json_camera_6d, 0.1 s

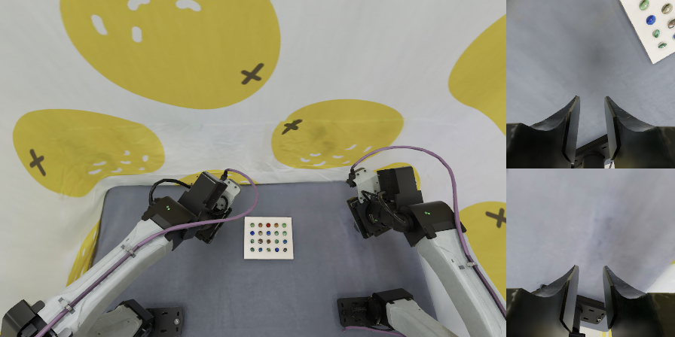R 290 146 727, -15 10 98, 90 -40 18, 30. L -119 156 729, 19 15 97, 80 55 -24, 30. Camera 851, 1 -41 -91
{"right": {"position": [0.290, 0.146, 0.727], "rotation": [-0.412, -0.911, 0.025, 0.898, -0.401, 0.180], "gripper": 0.030}, "left": {"position": [-0.119, 0.156, 0.729], "rotation": [0.568, -0.823, 0.015, 0.802, 0.548, -0.238], "gripper": 0.030}}

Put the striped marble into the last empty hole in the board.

{"right": {"position": [0.290, 0.146, 0.727], "rotation": [-0.413, -0.910, 0.025, 0.897, -0.403, 0.180], "gripper": 0.030}, "left": {"position": [-0.120, 0.157, 0.730], "rotation": [0.563, -0.827, 0.014, 0.805, 0.544, -0.237], "gripper": 0.030}}
